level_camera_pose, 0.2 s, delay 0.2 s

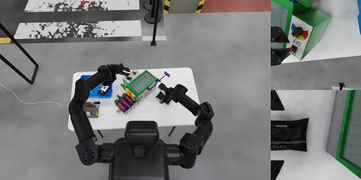R 254 1355 645, -19 95 25, 60 -8 79, 108. L -69 1122 770, 48 81 33, 15 -45 88, 13. Camera 1377, -1 88 47, 100 1 0
R564839411481595525560492579108 L483781443548581533515455588013

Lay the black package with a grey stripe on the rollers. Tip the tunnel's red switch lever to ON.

R563841412481595525560492579108 L486783443540579546549439562000
